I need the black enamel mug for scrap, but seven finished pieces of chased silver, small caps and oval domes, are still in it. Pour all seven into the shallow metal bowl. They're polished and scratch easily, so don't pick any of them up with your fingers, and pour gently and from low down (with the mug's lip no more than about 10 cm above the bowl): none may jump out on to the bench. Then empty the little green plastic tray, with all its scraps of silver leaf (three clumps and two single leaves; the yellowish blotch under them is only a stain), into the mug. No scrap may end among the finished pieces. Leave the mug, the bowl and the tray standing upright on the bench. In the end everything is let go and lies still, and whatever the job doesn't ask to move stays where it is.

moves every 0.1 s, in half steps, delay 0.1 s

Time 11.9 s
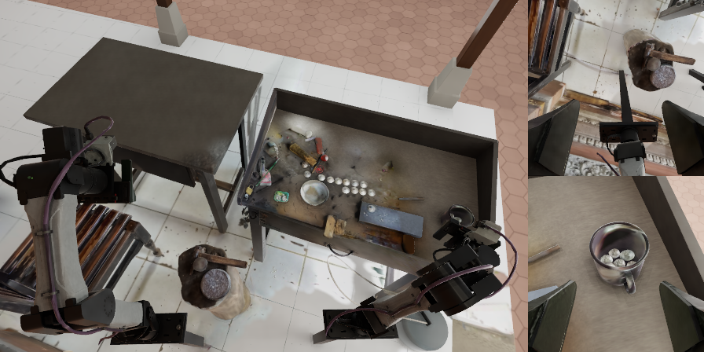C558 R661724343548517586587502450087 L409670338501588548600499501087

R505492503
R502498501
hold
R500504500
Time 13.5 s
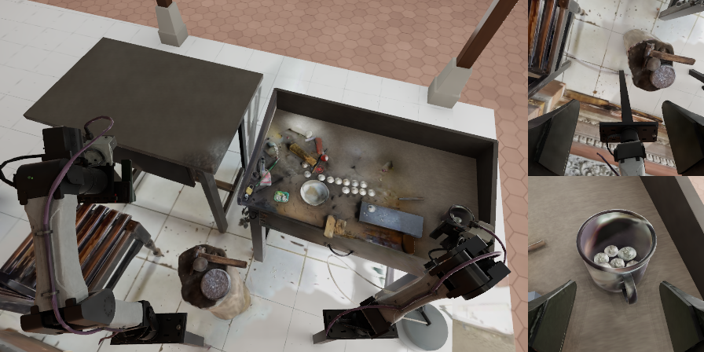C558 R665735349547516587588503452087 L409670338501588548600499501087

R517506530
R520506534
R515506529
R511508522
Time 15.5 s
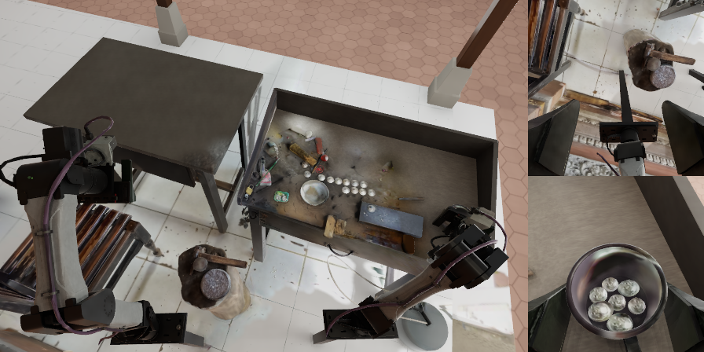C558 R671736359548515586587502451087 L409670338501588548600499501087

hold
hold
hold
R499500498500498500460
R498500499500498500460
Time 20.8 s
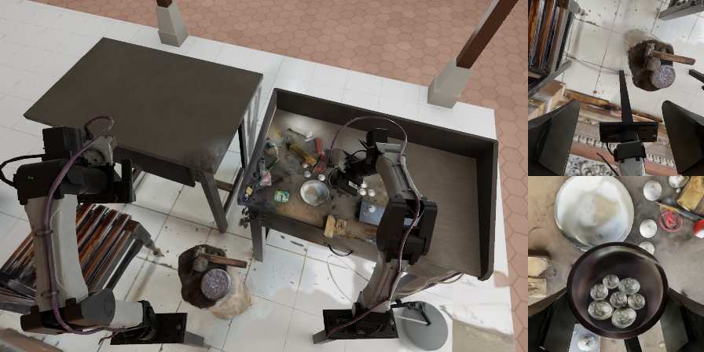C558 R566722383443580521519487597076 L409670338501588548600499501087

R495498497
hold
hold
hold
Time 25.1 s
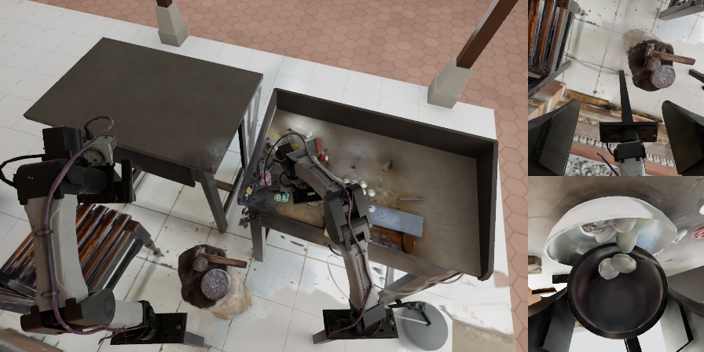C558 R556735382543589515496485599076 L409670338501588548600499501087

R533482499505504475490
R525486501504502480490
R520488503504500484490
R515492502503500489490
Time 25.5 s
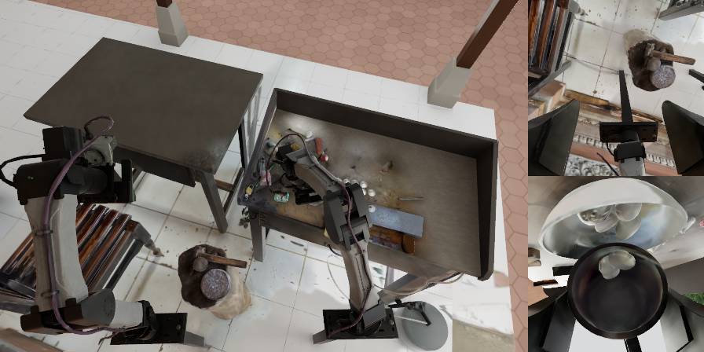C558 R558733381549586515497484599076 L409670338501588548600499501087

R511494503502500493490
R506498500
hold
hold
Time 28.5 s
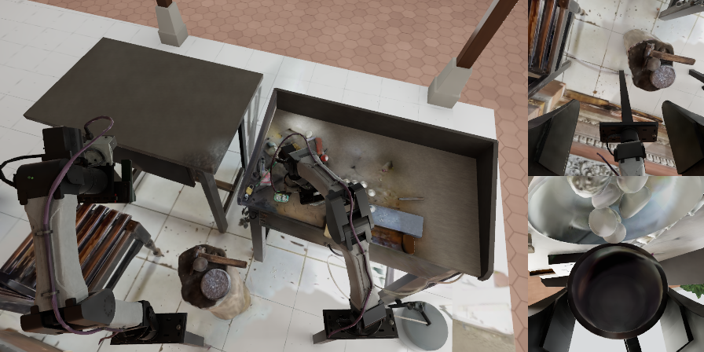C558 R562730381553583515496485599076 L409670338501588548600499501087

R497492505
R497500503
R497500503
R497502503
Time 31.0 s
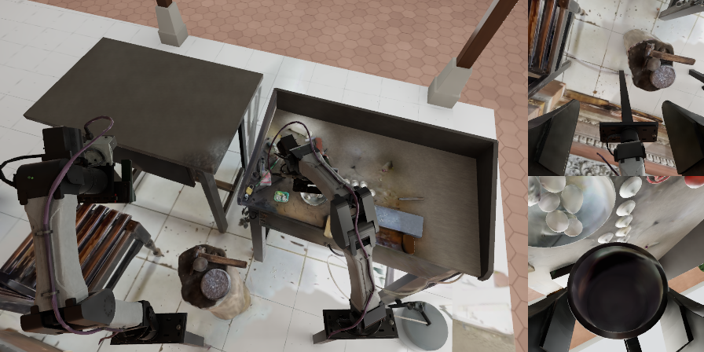C558 R556722386544583534517455588076 L409670338501588548600499501087

R447460553580536539490
R447460553579536541490
R446456558582536544490
R444454558583534548490
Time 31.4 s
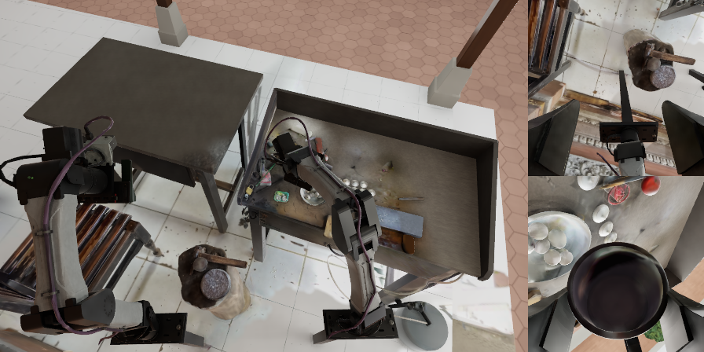C558 R549720391538578550537437569076 L409670338501588548600499501087

R444452558584534550490
R443450561583532555490
R441448561584532557490
R441446561583530561490
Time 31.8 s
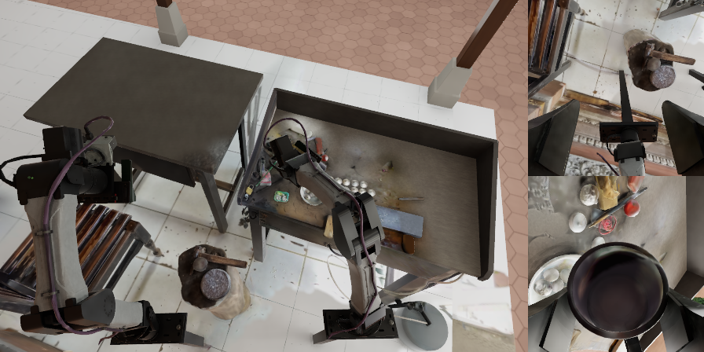C558 R543720396532568566558431544076 L409670338501588548600499501087

R439444560583530563490
R439444560585528567490
R439442560586528571490
R438444558584526573490
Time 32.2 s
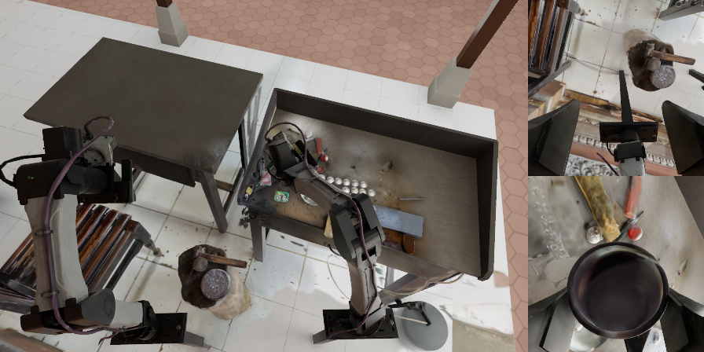C558 R536722401526554580578440516076 L409670338501588548600499501087

R440442558585524577490
R443452553583520575490
R447468547579518575490
R453484539569516569490
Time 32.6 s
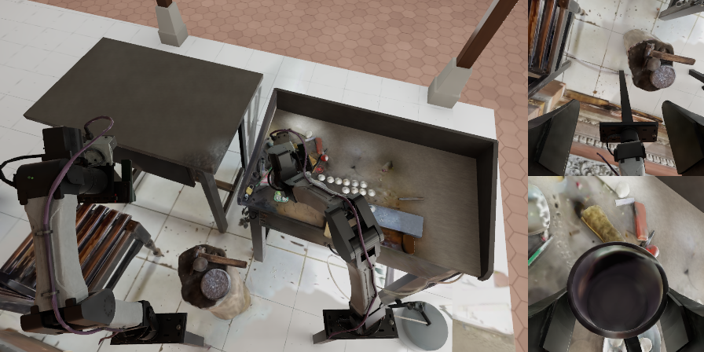C558 R531721406522539589591459496076 L409670338501588548600499501087

R458502533561514563490
R465516523551510554490
R472518517546508549490
R477514513539506541490
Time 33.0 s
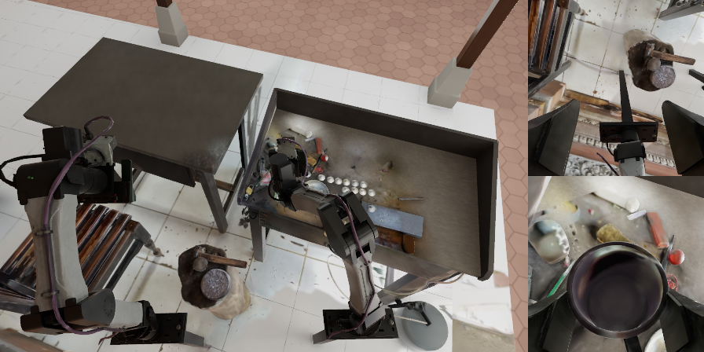C558 R528726409520527594597481485076 L409670338501588548600499501087

R480510510536506535490
R482512510531504528490
R483516507528504523490
R483518505523502520490
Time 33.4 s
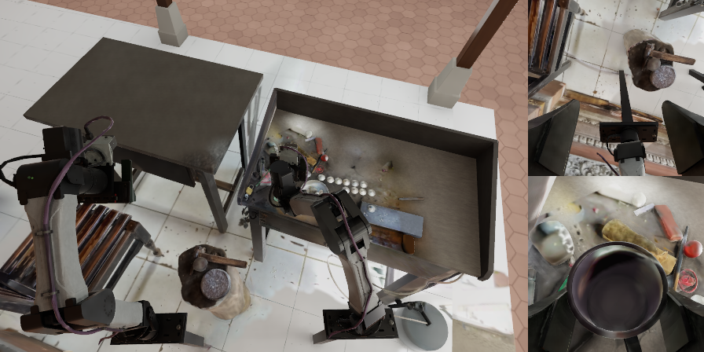C558 R527731409519522595598490482076 L409670338501588548600499501087

R485516505522502517490
R486512502519502515490
R486510502519502515490
R487502500519502515490
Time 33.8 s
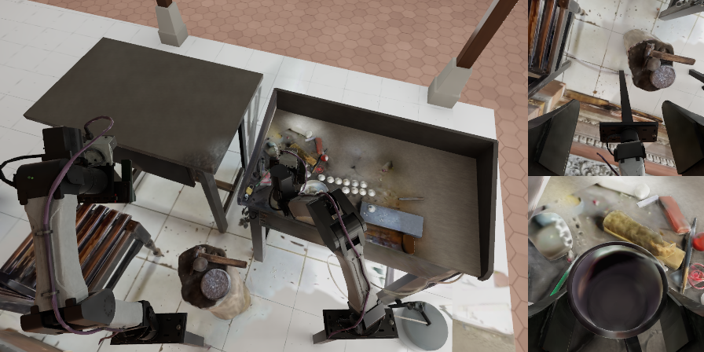C558 R527736410520522596598491482076 L409670338501588548600499501087

R487500500517502514490
R487500500517502514490
R487500498514502512490
R487500500514502512490
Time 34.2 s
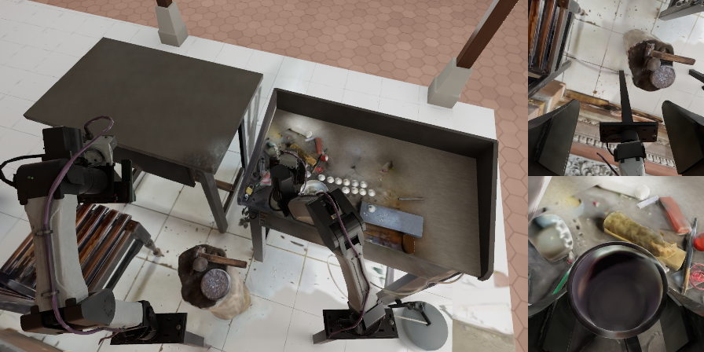C558 R527736410520521596598492482076 L409670338501588548600499501087

R487500498514502512490
R487500500514500512490
R489498499511498509490
R492498500508498506490
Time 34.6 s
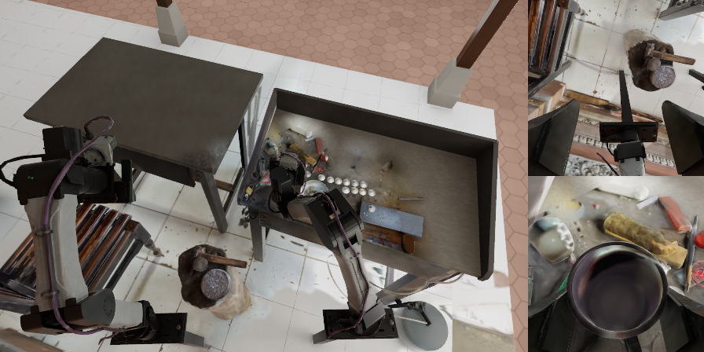C558 R527736410521518596598496479076 L409670338501588548600499501087

R492496500506498505490
R492498502
R494496502
R496498501
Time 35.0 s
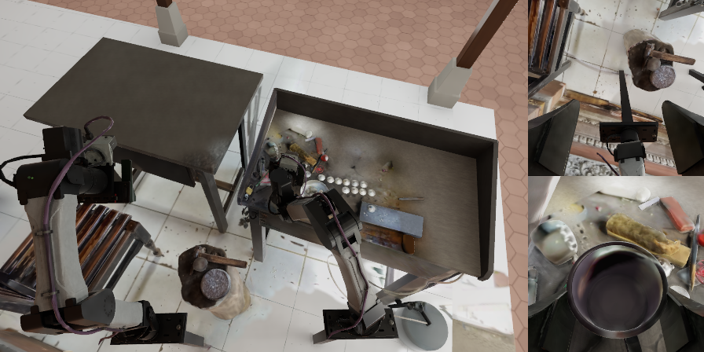C558 R526736410521515597598499479076 L409670338501588548600499501087

hold
hold
hold
R498498501500498500514
R500496500500498500513
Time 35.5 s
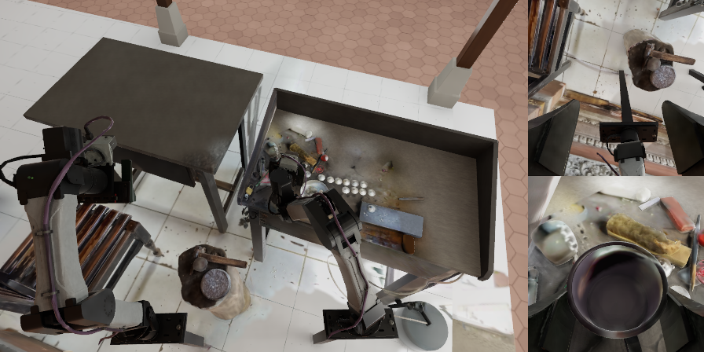C558 R526736410521515597598499479076 L409670338501588548600499501087

R500498500500498500512
hold
hold
R501496502
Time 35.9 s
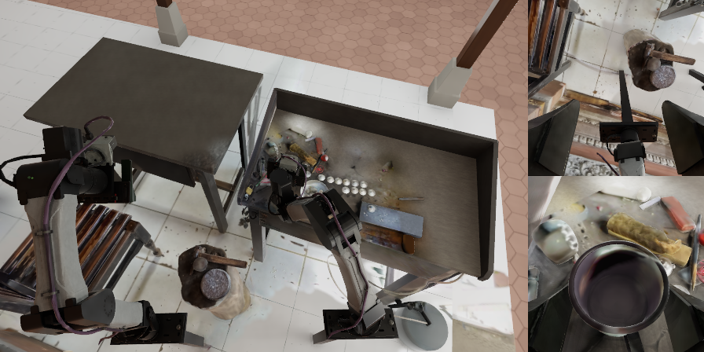C558 R526736410520515597598499480087 L409670338501588548600499501087

R501496502
R503492497502502501500
R507490494505506503500
R502504464496504499500
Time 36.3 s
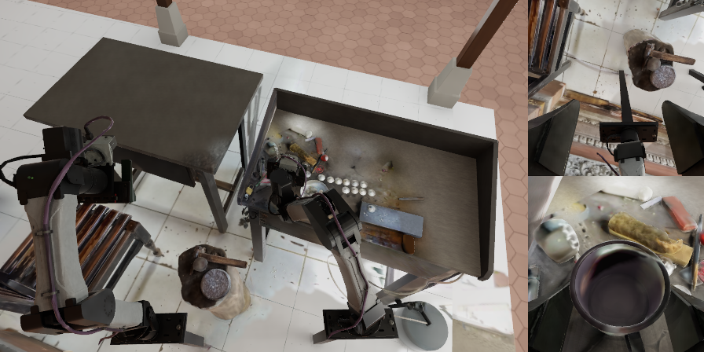C558 R526737409519515597598499480087 L409670338501588548600499501087

R494518439488502495500
R495476426484502494500
R499426427484506496500
R508384422487510500500
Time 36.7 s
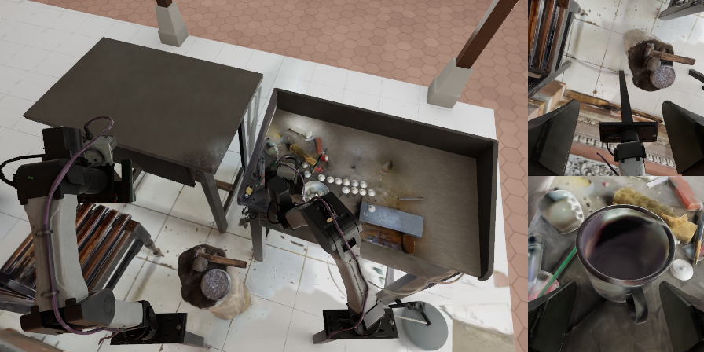C558 R523739401516521596599496485087 L409670338501588548600499501087

R509356418493514504500
R498378396498512509500
R487414381501508510500
R490496390495504504500
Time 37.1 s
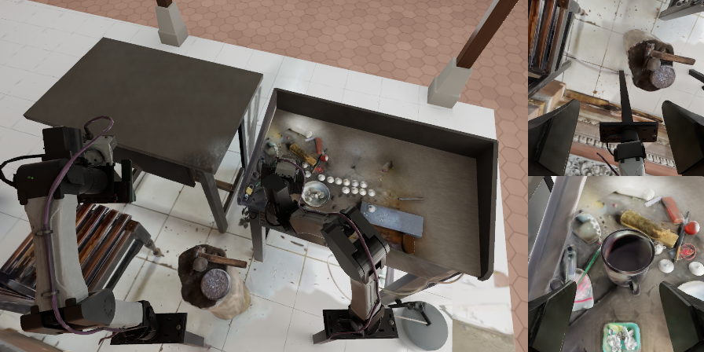C558 R518717388513521597599504486087 L409670338501588548600499501087

R497548411493504498500
R514572450491508492500
R522570477494510493500
R522556498496510495500
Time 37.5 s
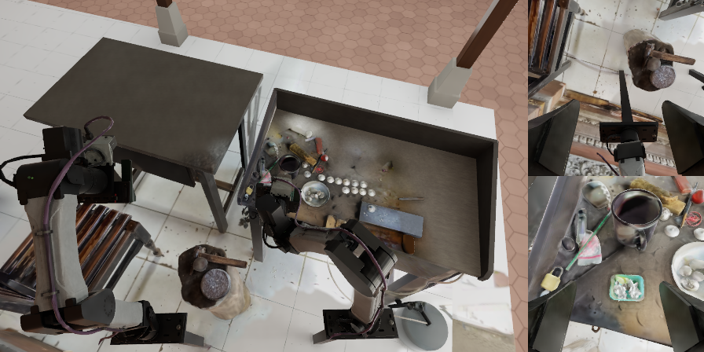C558 R514724374509526596600502490087 L409670338501588548600499501087

R524550503498510494500
R523526506501510496500
R519510507501510498500
R516498506504510499500
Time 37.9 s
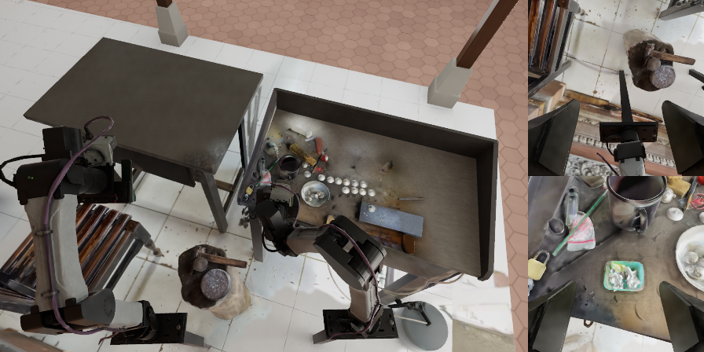C558 R515732373509528595600500490087 L409670338501588548600499501087

R516496506504510499500
R516496506504510499500
R518498505501510498500
R518500503501510498500
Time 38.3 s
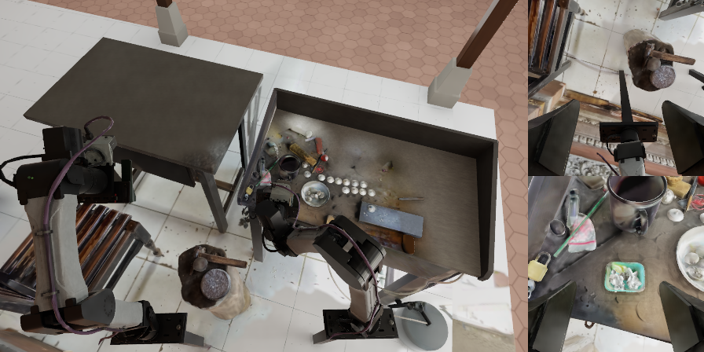C558 R515731374510527596599500490087 L409670338501588548600499501087

R515500502501508498500
R511500503
R507500502
hold
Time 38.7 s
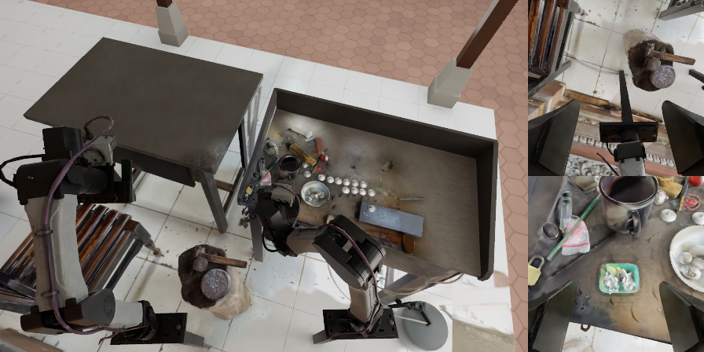C558 R517731374513526596599500486087 L409670338501588548600499501087

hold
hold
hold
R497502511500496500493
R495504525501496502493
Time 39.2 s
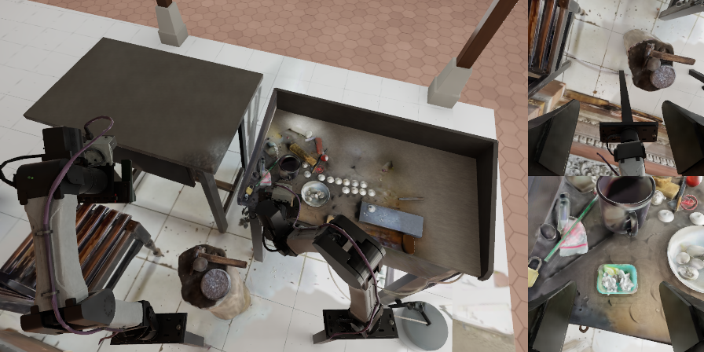C558 R517731374514526595599499486086 L409670338501588548600499501087

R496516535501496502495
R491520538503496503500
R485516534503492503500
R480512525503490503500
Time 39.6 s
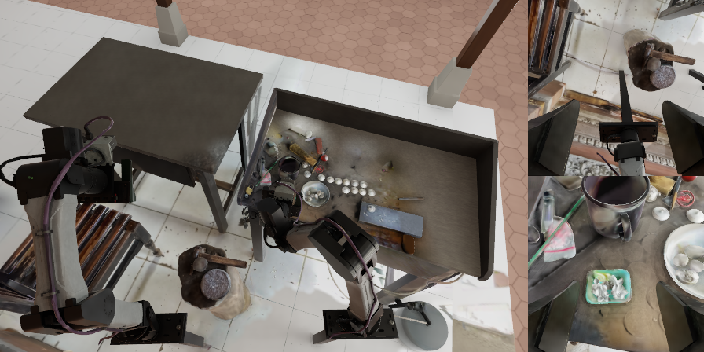C558 R521736378518527594598498482081 L409670338501588548600499501087

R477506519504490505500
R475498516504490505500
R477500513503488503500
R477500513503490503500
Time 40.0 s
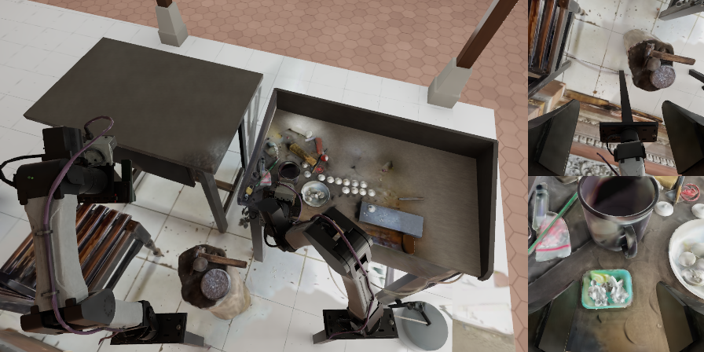C558 R521740379518528594598498481081 L409670338501588548600499501087

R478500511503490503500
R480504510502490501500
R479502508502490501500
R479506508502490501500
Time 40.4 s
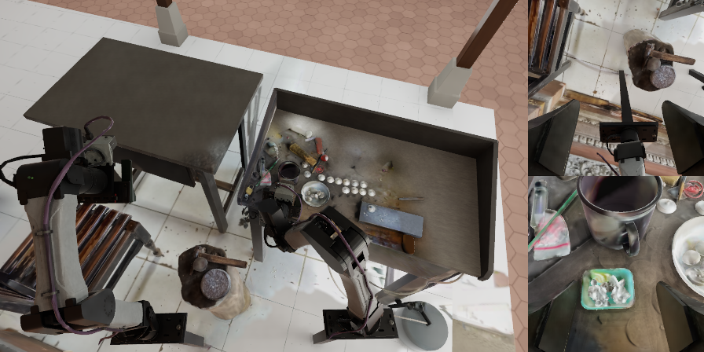C558 R521742379518527594598499482081 L409670338501588548600499501087

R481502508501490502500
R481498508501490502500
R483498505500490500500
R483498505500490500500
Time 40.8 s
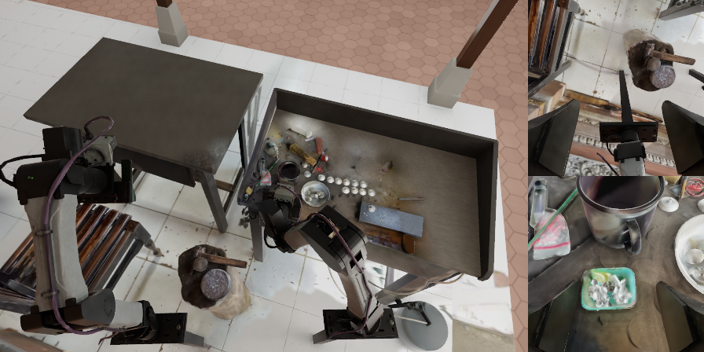C558 R520742380518527595598499482081 L409670338501588548600499501087

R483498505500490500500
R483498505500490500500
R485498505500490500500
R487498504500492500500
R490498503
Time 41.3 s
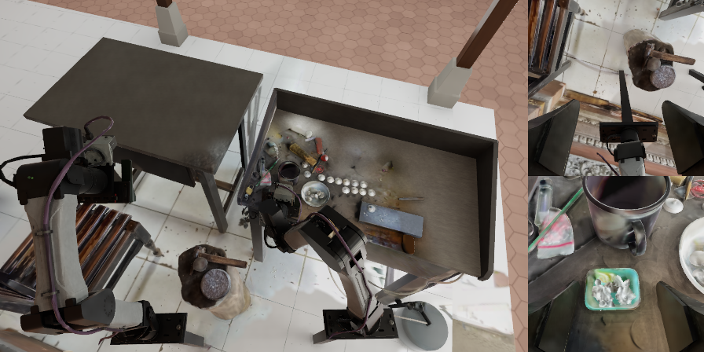C558 R519742380515527595599499484081 L409670338501588548600499501087

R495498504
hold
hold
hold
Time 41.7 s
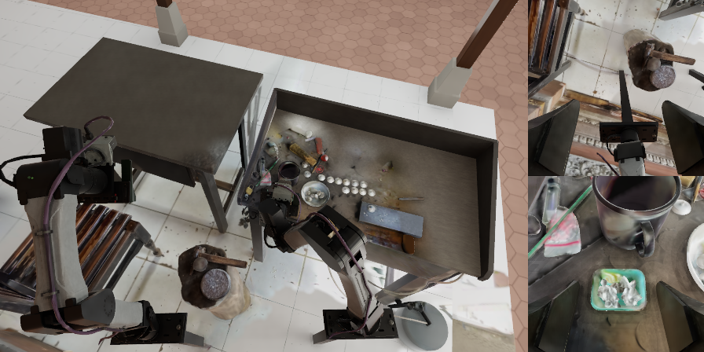C558 R518742380513527595599499487081 L409670338501588548600499501087

hold
R502498499500502500460
R502498499500502500460
R502498499500502500460
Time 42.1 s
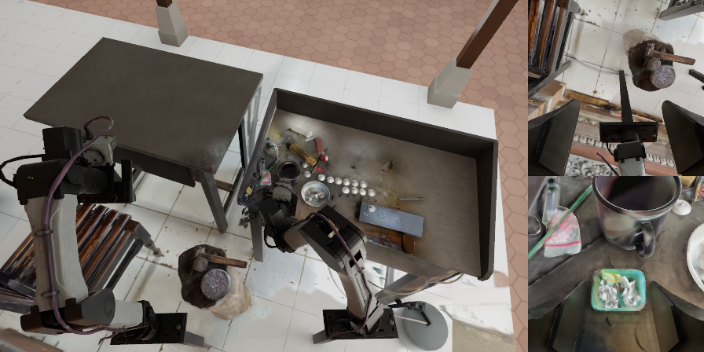C558 R518742380513527595599499487059 L409670338501588548600499501087

R502500499500502500460
R502500499500502500460
R502500499500502500460
hold
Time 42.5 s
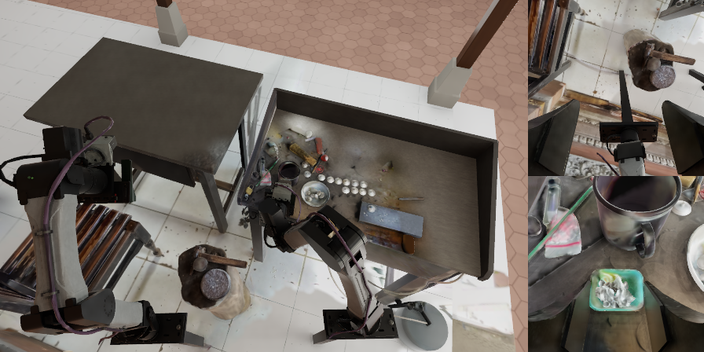C558 R518742381513527595599499487052 L409670338501588548600499501087

hold
R506500492497504497490
R511502486494504495490
R515500460483504492490
R520498434471504492490
R520452434461508503490
R514408442460510518490
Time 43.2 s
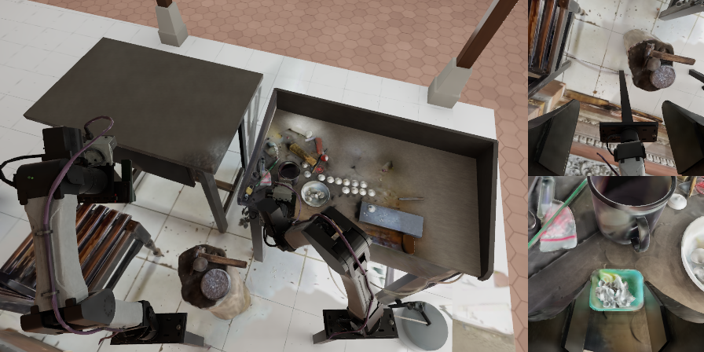C558 R519742377515533593599497486052 L409670338501588548600499501087

R504376470462516534490
R495372491463516542490
R498408521462518541490
R505442544461520539490
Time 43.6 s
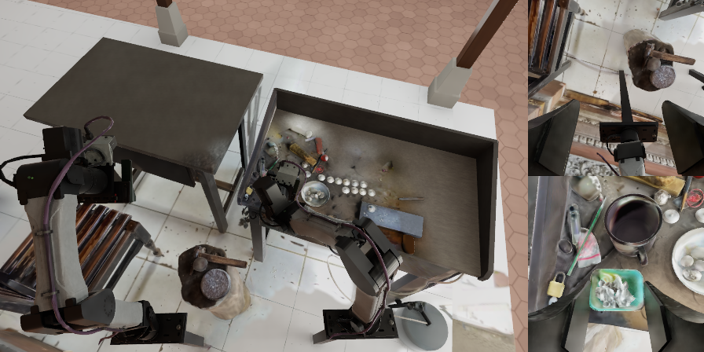C558 R516718379513545589597515478052 L409670338501588548600499501087

R507484550465518529490
R504526547465516523490
R504558526469510514490
R501556516474506510490
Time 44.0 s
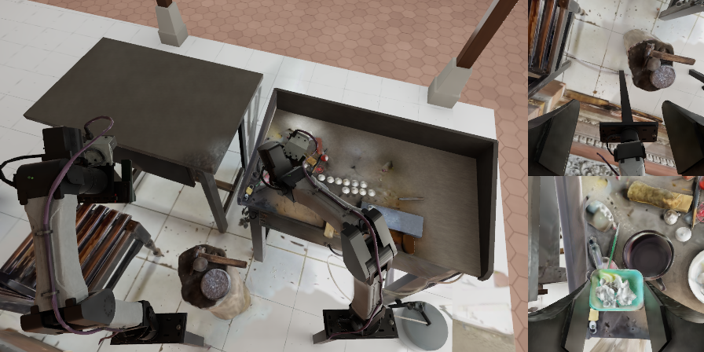C558 R516709393514554583590529466052 L409670338501588548600499501087

R501534502481502508490
R497514497489500505490
R497506490493500504490
R497506488492500502490
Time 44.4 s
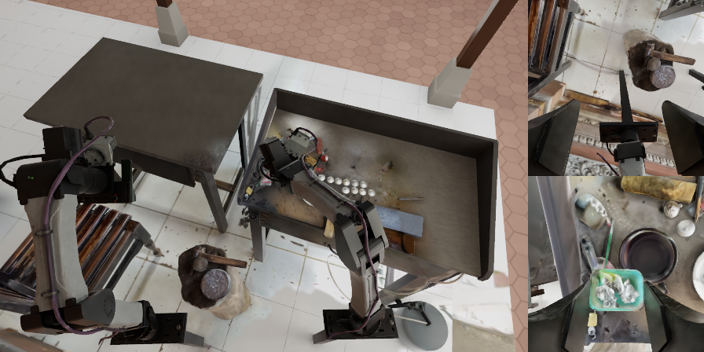C558 R517714395514560579588528462052 L409670338501588548600499501087

R497508488492500502490
R497506488494498502490
R497508490
R498508492
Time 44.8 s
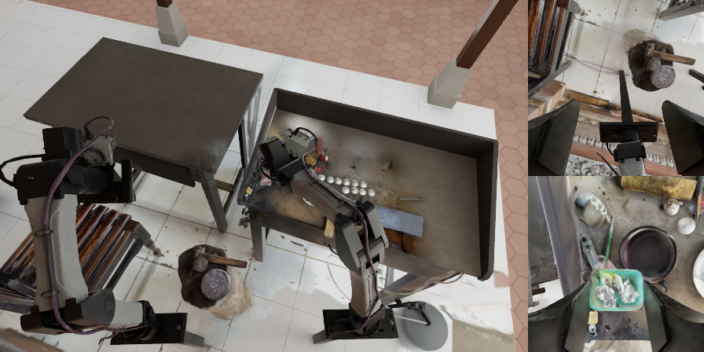C558 R516714395514562578588529462052 L409670338501588548600499501087

R498506494
R501506496
R501504498
hold
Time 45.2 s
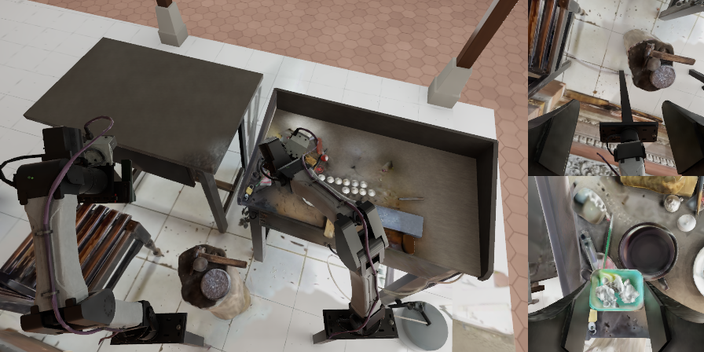C558 R516714394513562577588528462052 L409670338501588548600499501087

hold
R501504498
hold
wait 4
R501496502
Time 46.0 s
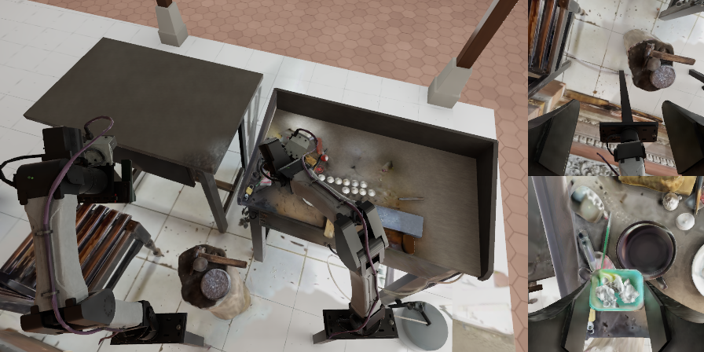C558 R517715394514563577588528461052 L409670338501588548600499501087

R501496502
R501496502
R499496502
R499496502
R501496502
R491504492492498509490
R484512482484496515490
R483510484477496528490
R489504491472498538490
R496498501471500544490
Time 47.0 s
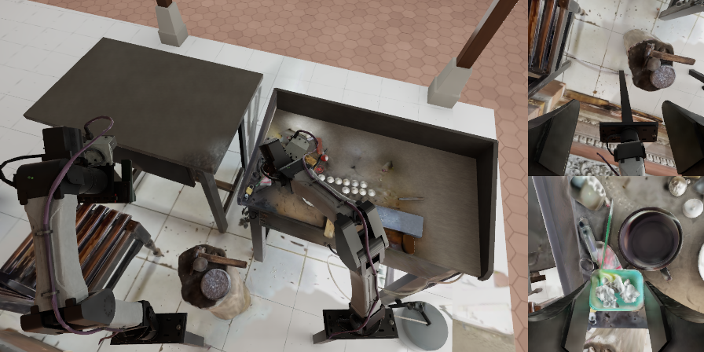C558 R515717392508569572587531461052 L409670338501588548600499501087

R495498506470500546490
R490510501468498547490
R485518498466496548490
R486524496466496546490
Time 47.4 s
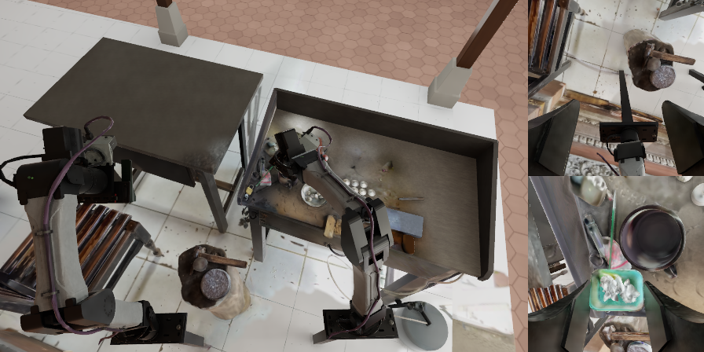C558 R517716394494576564577544455052 L409670338501588548600499501087

R486522496465496544490
R486518496467496543490
R486512494469496543490
R486510489469496543490
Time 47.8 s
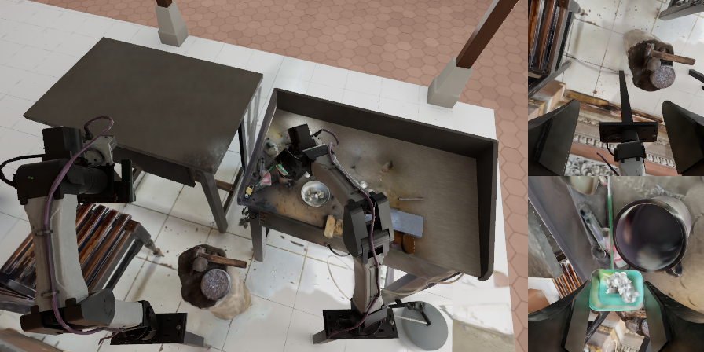C558 R518720395479582553568551447052 L409670338501588548600499501087

R486506489469496543490
R485500492469496543490
R486494494469496543490
R488490493467496543490
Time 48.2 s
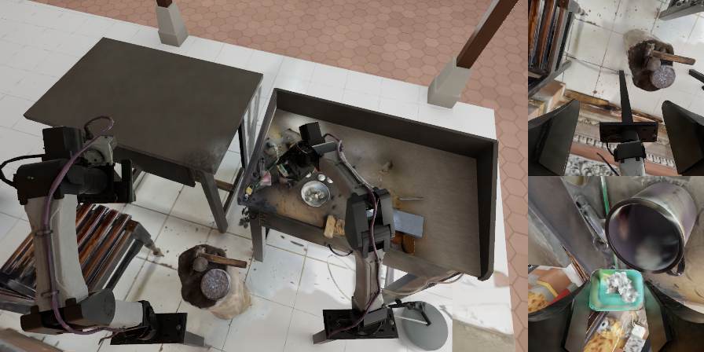C558 R519722395464583543558555440052 L409670338501588548600499501087

R489490491468496545490
R488490489468496545490
R488492487466496546490
R488490489468496545490
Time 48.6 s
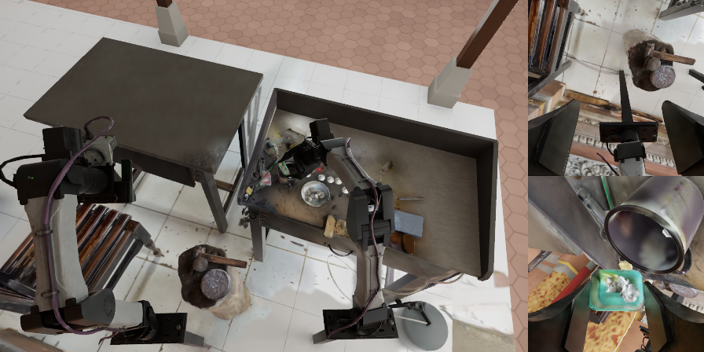C558 R520722396450580533547558433052 L409670338501588548600499501087

R489488491468496545490
R491486490466496546490
R491486490466496546490
R493490490470496538490
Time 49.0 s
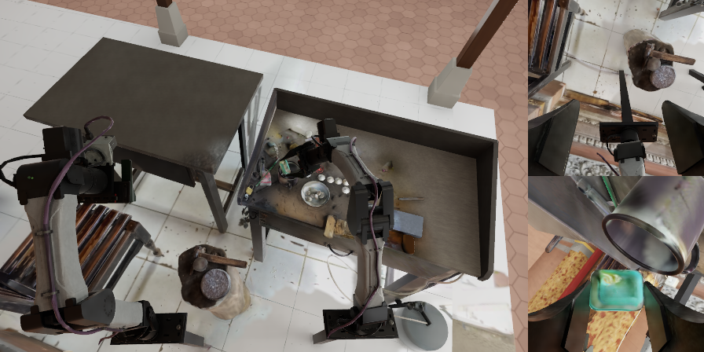C558 R520722398436573525537557427052 L409670338501588548600499501087

R495494489474496531490
R496496493478498525490
R498496494480498523490
R498496492482498518490
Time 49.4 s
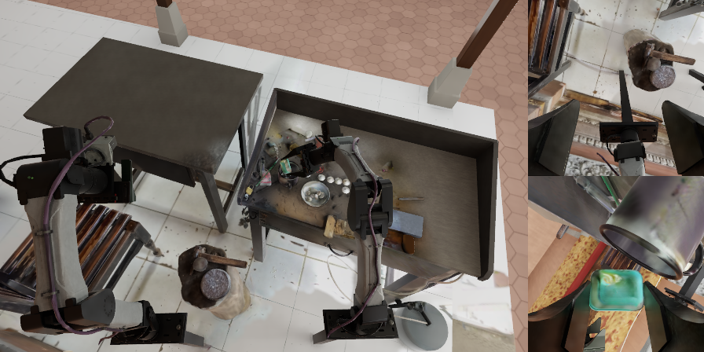C558 R521723398429567520531555423052 L409670338501588548600499501087

R496494493486498515490
R495492489487498512490
R493490490489498512490
R493492492489498512490
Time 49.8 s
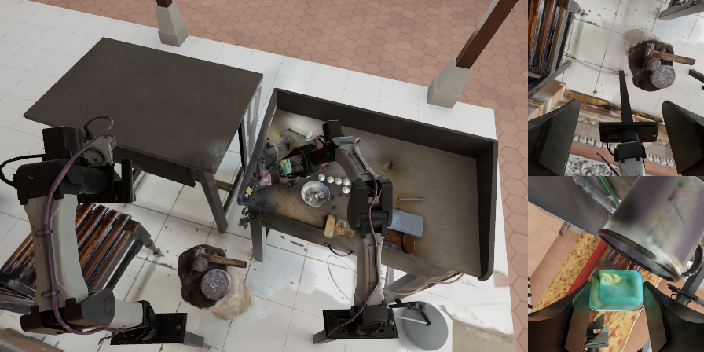C558 R521723399427566519529555421052 L409670338501588548600499501087

R493492492489498512490
R496496493490498509490
R498498492492500507490
R500500494495500504490
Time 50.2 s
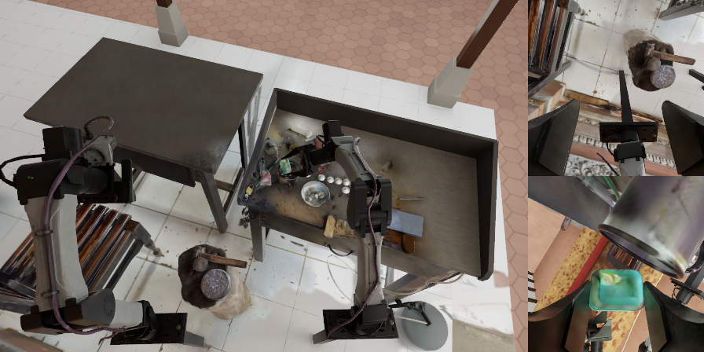C558 R521722398424563516528553420052 L409670338501588548600499501087

hold
hold
hold
hold
